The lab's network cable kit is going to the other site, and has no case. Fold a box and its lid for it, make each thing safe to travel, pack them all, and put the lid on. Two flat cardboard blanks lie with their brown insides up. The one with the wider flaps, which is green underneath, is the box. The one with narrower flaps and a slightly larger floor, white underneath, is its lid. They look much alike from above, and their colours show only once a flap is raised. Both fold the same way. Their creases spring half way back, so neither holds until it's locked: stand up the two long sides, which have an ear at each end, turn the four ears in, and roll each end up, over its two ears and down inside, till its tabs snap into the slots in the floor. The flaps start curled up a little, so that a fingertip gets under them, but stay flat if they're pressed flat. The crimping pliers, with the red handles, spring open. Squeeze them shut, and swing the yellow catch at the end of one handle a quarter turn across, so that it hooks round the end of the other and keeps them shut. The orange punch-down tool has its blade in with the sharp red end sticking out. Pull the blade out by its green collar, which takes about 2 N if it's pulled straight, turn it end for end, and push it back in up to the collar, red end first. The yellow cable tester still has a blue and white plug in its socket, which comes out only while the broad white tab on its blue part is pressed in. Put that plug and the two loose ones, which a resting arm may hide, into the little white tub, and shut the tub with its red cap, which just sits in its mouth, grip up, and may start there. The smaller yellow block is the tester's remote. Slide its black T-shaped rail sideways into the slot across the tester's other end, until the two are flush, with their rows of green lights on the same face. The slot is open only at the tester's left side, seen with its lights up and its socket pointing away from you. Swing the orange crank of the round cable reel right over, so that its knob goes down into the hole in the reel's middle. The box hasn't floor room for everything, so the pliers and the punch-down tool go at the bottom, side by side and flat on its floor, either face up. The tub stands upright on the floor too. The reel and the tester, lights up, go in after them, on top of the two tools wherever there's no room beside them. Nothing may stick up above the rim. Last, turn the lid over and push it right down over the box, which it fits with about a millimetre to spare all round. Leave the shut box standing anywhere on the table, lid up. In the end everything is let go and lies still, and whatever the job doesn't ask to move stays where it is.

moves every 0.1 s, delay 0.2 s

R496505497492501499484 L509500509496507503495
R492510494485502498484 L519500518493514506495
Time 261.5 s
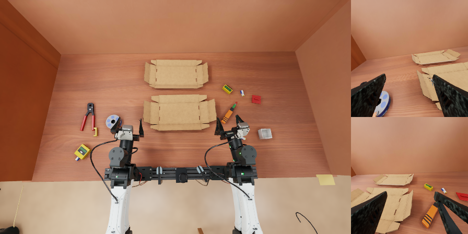C573 R564672302482502598598513517093 L451673301503507600599513496094

R490506492482503496477 L527503524489520508493
R494501492484506496485 L531495525491522508495
R500501495487508497485 L529487521495521506495
R504500497490509498492 L526485517498518505500
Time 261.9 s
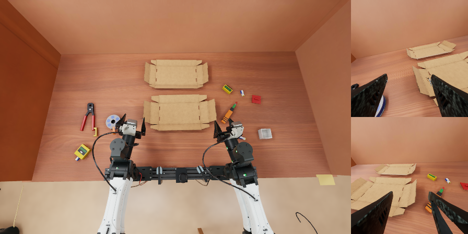C573 R559679299479523595597512518067 L455680307514522597597516483086

R504499498491509499488 L524484515500517504500
R501499498492508499492 L522483516501516503500
R500499498492507500488 L522484516500515503495
R500499498492507500492 L522484515500515503495
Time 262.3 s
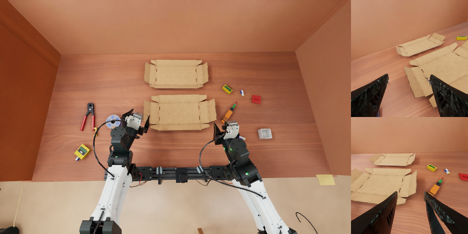C573 R558683297484539591599509514051 L462682312527534590592518465083

R499498498492506500488 L522485515500515503495
R497499498492506500492 L522488515499515503500
R495503496488506499481 L527491519496518504494
R492507494484506499485 L531492523494521505495
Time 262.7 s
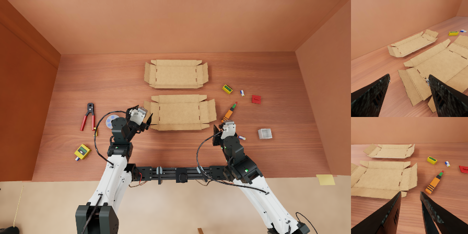C573 R556687295488551585599507510036 L467684316537541584587518453077

R490511493482507499481 L534491527494524505493
R488513493482507499488 L535491528495525505495
R486519491484507500487 L533490526496524504492
R485524490486506500494 L532490524497523504494
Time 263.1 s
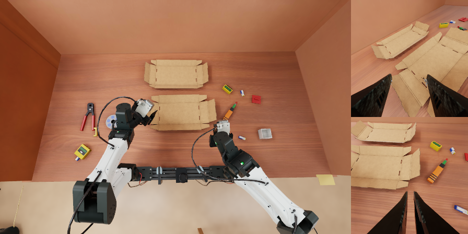C573 R554693291493570571600502507009 L474687322548555568575513436069

R487522491489506501500 L527488521499519502500
R493510496494505502500 L529490523498520503495
R495500500499504503500 L531493525496522503495
R495496502501503503500 L534494529495524503493
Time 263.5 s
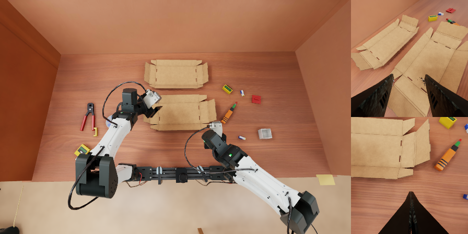C573 R550702287499582557600499504000 L482689328557565550561508421061

R495495502501502503500 L534495529495525503495
R495495503502502503500 L535495530496525502493
R496494503502501502500 L535496531497525502495
R496495503 L534500531497524502494
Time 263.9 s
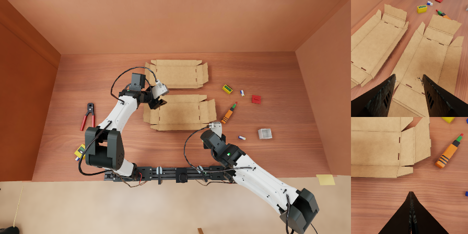C573 R550703287499583556600499502000 L492693336561576522540495408051

R496495503 L532503529498522501500
R496495503 L526503524500518500500
R496495503 L521504519501514499500
R496495503 L517504516501511498500
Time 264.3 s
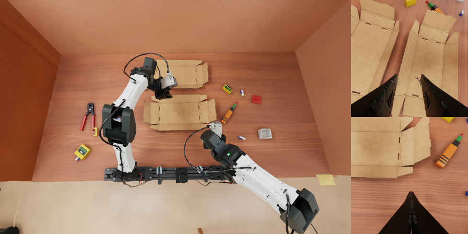C573 R550703287499583556600500502000 L499696343559581503522488403046

R496495503 L515505515500509498500
R497495503 L514506512500507498500
R498495503 L513505510500506498500
R499496502 L513503508500505498500
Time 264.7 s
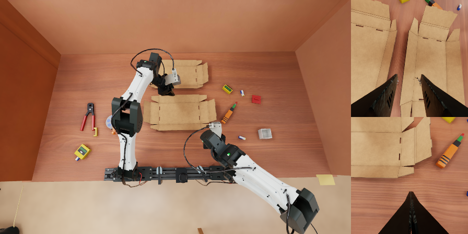C573 R549703287499583556600500502000 L502699347557582494512485402046

R499496502 L512502509500505498500
R499496502 L511504509500505499500
R499497502 L511505509500505499500
R499497502 L509504506501504498500
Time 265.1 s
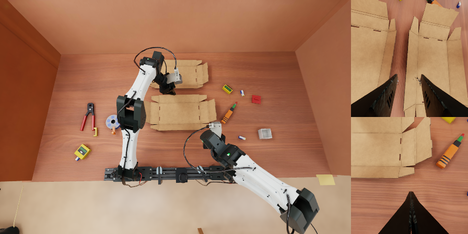C573 R549703287498582557600501502000 L504701349556582489508482402046

R500497502 L508502505502502498500
R500496503 L507499503
R500497502 L506498502
R500497502 L506499502
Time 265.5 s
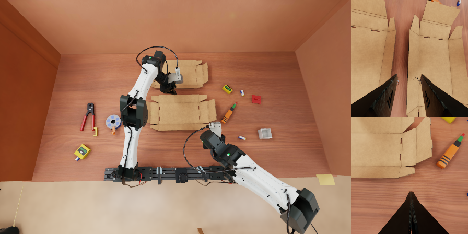C573 R549703287498582557600501502000 L505702349556582488506481402046

R500497502 L506499502
R500497502 L506499502
R500497502 L506499502
R500497502 L506499502
R500498502 L506498502
L506499502
L505499502
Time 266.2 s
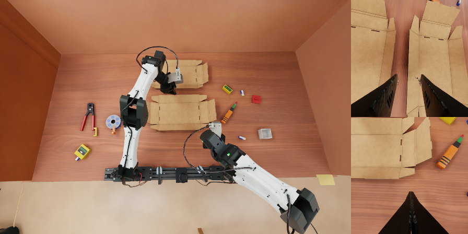C573 R549702287498582557600501501000 L505702349556582488505481402046

L504499502
L504499503
L504499502
L504499502
L504499502
L504498502
L504499502
L503499502
L503499502
L503499502
L503499502
L503499502
L504506504494499493500
L504513505489497488500
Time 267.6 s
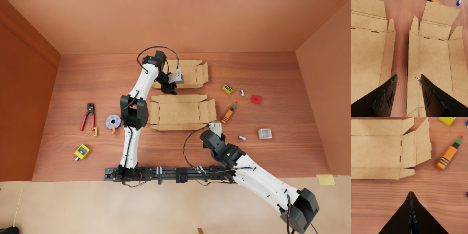C573 R549702287498582558600501501000 L506702349556582488505482402046

L504524500484496486500
L502527497484495486500
L499515499489496490500
L499506495494497493493
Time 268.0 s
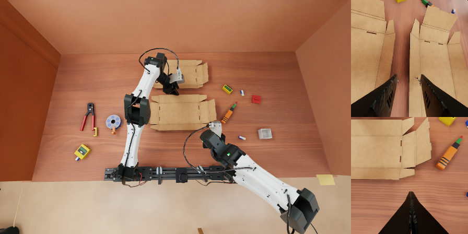C573 R549702287498582558600501501000 L509708350563575481504472404046

L500502492497497495493
L499503487497498497500
L498490491
L497489491
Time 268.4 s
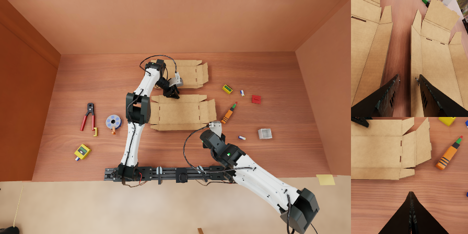C573 R549702287498582558600501501000 L510716347569568476503464407039

L497489491
L498490490
L498490492
L497492494500499503500
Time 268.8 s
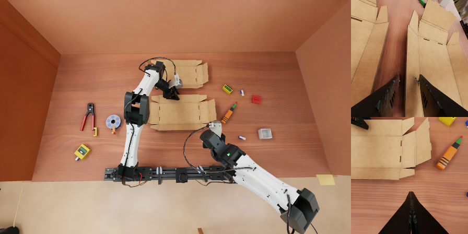C573 R549702287498582558600501501000 L510716346570568476503464407039

L497495495500500504500
L496498496501501505500
L496498496501500505500
L496498497501500505500
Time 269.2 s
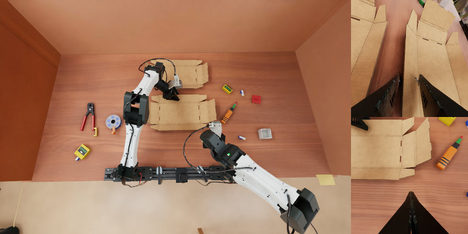C573 R549702287498582558600501501000 L510716345570568477503464407039

L496498496500500505500
L496498496500500505500
L496498496500500505500
L496498496500500505500
L496498496500500505500
L496498496500500505500
L496498497500500504500
L497498498
L497497499
L497497499
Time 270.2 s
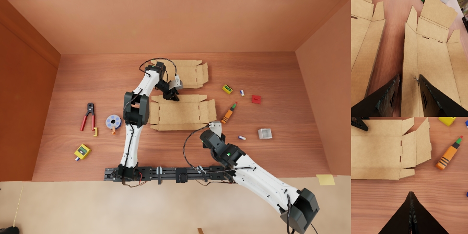C573 R549702287498582558600501501000 L509716344567570477503466406039

L497498499
L497497499
L498497500
L498497500
L498497500
L498497500
L498497500
L498497500
L498493500499498498489
L499489499499497497489
L501484496499498496486
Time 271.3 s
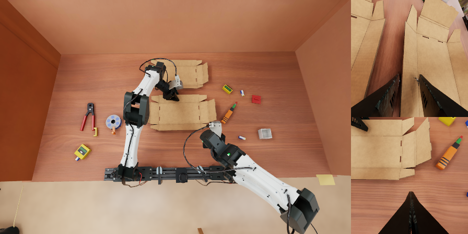C573 R549702287498582558600501501000 L509716344567571477504465406037

L502478495499499496490
L503476495501499496483
L504476495502499495487
L504481497503499495488
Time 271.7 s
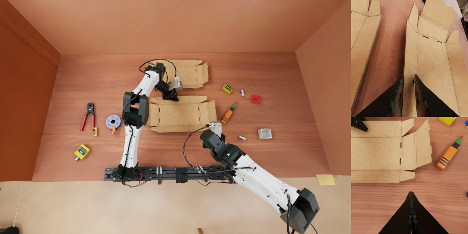C573 R549702287498582558600501501000 L508715342566571475505462408017

L504489501503500496494
L504492502502500496500
L504492503502500496500
L504492503502500496500
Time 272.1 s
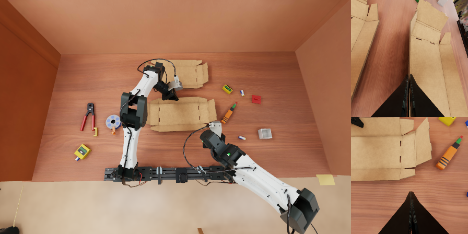C573 R549702287498582558600501501000 L508711340567570476506462408003

L503493501508500498498
L501493500514501499498
L501491498517501500498
L501491497517501500498
L501491497516500500498
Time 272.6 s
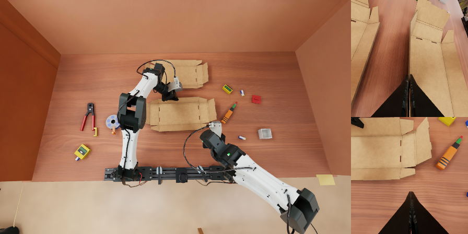C573 R549702287498582558600501501000 L508711340567572482506471405003

L501492496515500499498
L501493496514501499498
L502494496513501499498
L503497499510502500498
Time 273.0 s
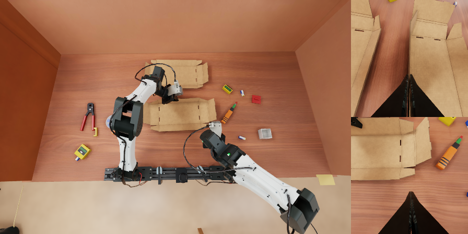C573 R549702287498582558600501501000 L508710338566575496507489401003

L503500501506502500499
L503500502503502499499
L503499502503502499498
L503498502503502499499
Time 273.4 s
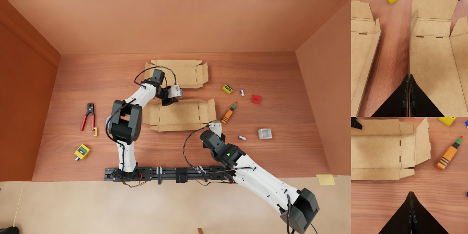C573 R549702287498582558600501501000 L508710338565576502506497400003

L503498502503502499499
L503498502502502499499
L503498502502502498499
L503498502503502498499
L503498502503502498498
L503498502502502498498
L503498502502502499499
L503498502502502499498
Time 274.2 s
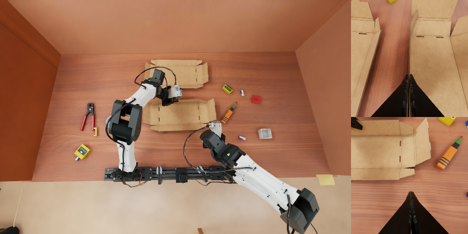C573 R549702287498582558600501501000 L508711338565576502506497400003

L503498502502502498498
L503498502502502498498
R504515501 L503498502502502498499
R507529502499499499500 L503498502502502498498
R513541497496498496500 L503498502502502498498
R516548495494497494500 L503498502502502499499
R511547498496496496500 L502498502502502499498
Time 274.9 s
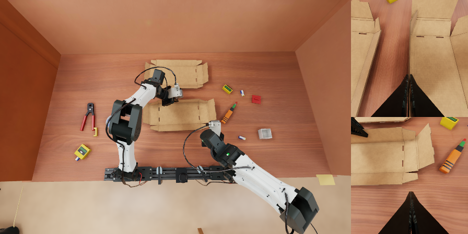C573 R548704290496579562600505501000 L508711338565576502506497400003

R511535500498496495500 L502498502
R512525500498497494500 L502498502
R505508512501498497500 L502498502
R500499522501498499500 L502498502
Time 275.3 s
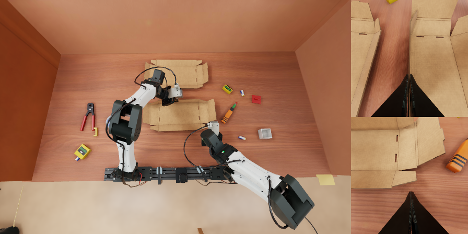C573 R549714293497578563600503502000 L508711338565576502506498400003

R497495524501497499500 L502498502
R493490528496496500500 L502498502
R493490529491496499500 L502498502
R494489531485496500500 L502498502
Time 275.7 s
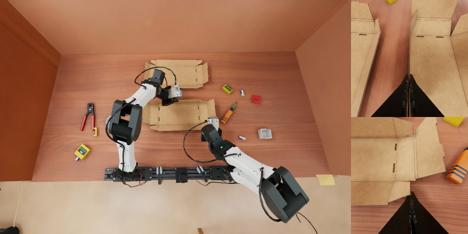C573 R549713302498576565600501501000 L508711338565576502505499400003

R494489531482496501500 L502498502
R494479532480496502500 L501499501
R493468532480495503500
R493473538484495504500
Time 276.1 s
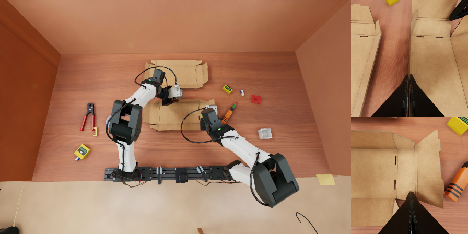C573 R548708312502588548600498500000 L508710338565576503504500400003

R494485541487496505500
R497499535487496503500
R498503534487496503500
R498502537488497503500
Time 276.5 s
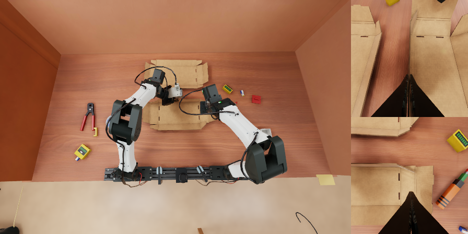C573 R547700327501594534600498501000 L508710338565576503504500400003

R499503537488497503500
R499511535488498503500
R499518534489498503500
R499531517491498503500
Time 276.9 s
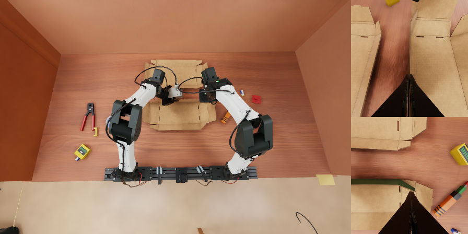C573 R546699339501597524600498502000 L508710338566575503504500400003

R500540500492498503500
R501538490493499502500
R501524474494499502500
R499511463496499502500
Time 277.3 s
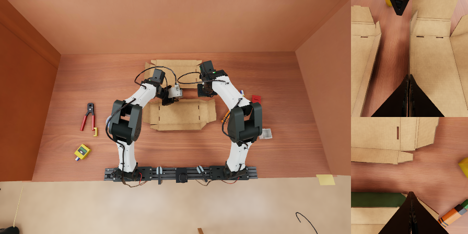C573 R545706346501598519600499503000 L508710338566575502504500400003

R501502457498499502500
R499491460501500503500
R499494459
R500500457
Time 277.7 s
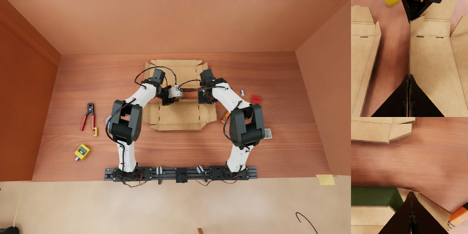C573 R547711337501599516600498503000 L509710338566575502504500400003

R499488472499500502500
R497472490501500503500
R497464498501500503500
R496461503502500503500
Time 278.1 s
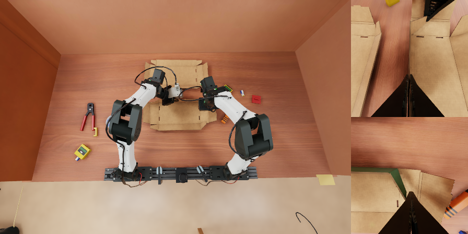C573 R547708327501599516600499503000 L509710338566575502504499400003

R496475502501500503500
R496490500
R497501496498500502500
R496505495497500501500
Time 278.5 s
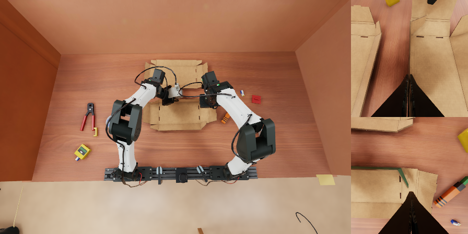C573 R546699329500598518600499503000 L509710338566575502504499400003

R496505495497500501500
R497505495497500501500
R498505495497500501500
R499505495497500501500
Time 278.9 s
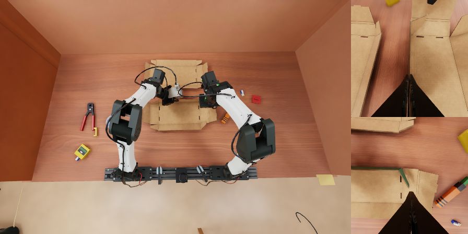C573 R546699329500598518600499503000 L509710338566575502504499400003

R499505495497500501500
R498505495497500501500
R498505495497500501500
R499505495497500501500
R499505495497500501500
R498505495497500501500
R499505495497500501500
R499505495497500501500
R499505495497500501500
R499505495497500501500
R512500492498499503514
R525494489499498504505
R537488485501497505500
R528486489502497505500
R520490491509493507505
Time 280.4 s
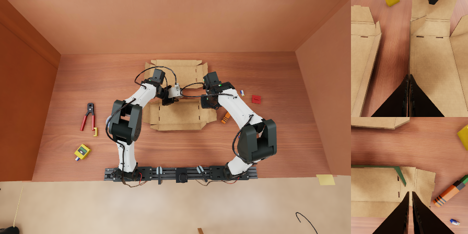C573 R550700327499599517600500503003 L509710338566575502504499400003

R515499490514490510505
R516502487515490510506 L500486495507500499498
R513501487514490510506 L499473489513499499498
R507501488512490509505 L497465482514499500499
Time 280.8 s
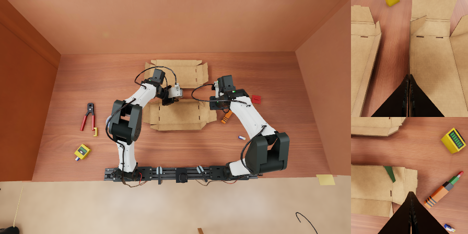C573 R558697327492595530600506506001 L509710339566575503504501400003

R506503488512489509500 L498452479518499500498
R505504488515489510500 L498448480521499500498
R503503489512490509500 L496461481516499501498
R502503487511490509505 L496463481515499501498
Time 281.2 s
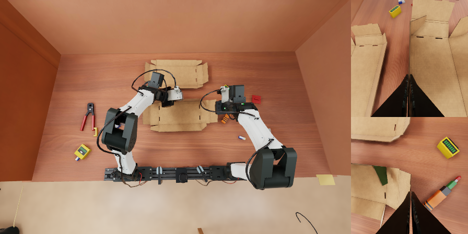C573 R563698325481586547598514515003 L509699335567572518505520402003

R501503489513489509505 L496462481517500501498
R502504488512490509500 L496462481516500501498
R501503488512490509500 L496457483518500501498
R501502488512490509500 L496456485519500502498
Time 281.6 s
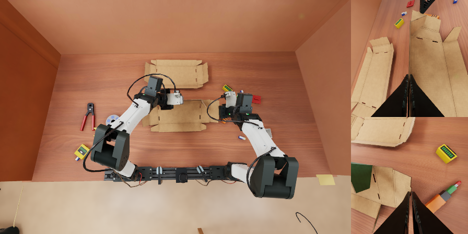C573 R565699324473579556596518522005 L508690330567569528505534406003

R501502487513490509500 L496455484519500502498
R498501489509492507500 L496468488514500502499
R497504488509491508500 L495472494515499502499
R498506488511490509500 L495477498516499503498
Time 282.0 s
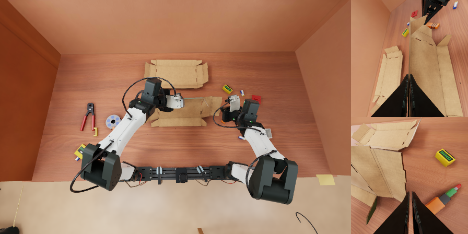C573 R567700323465569563593521530005 L509676327567563539504550413003

R500509487510491509500 L495476497516499503498
R498509487509490509505 L494477500517499503498
R498504489510491509505 L493482503516499502498
R498501490509492508500 L493488503514499503498
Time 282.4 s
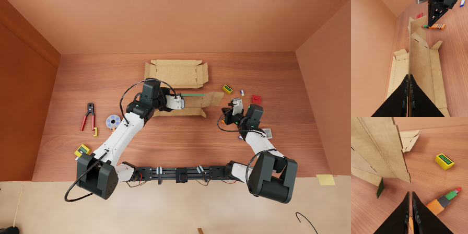C573 R569701322457558569590522537006 L509669328567557549504562422003

R496501490507492507500 L493492502511499503499
R496501490507493506500 L493491501510498502498
R499501491509493507500 L494494499507498502499
R501502491511492508500 L494498497504498502498
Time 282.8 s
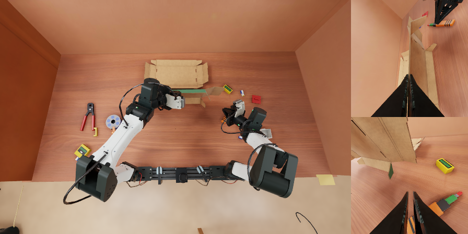C573 R571701323451547573587523544010 L509665331566550556504572431003

R501503490512491509500 L495499497502498502498
R497503488508492508500 L496499497
R494503486503493506500 L496499496
R493501488501495504500 L496499496
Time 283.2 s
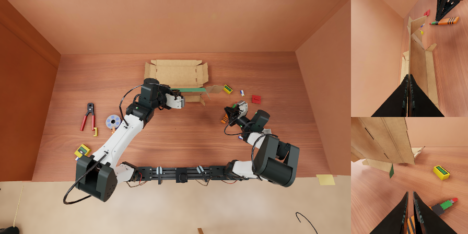C573 R573701324446536576584520550010 L509665332566550557504573432003

R495501490501497503500 L496499496
R496502491500497502500 L496499496
R497502491500498502500 L496499496
R497502491 L497498496
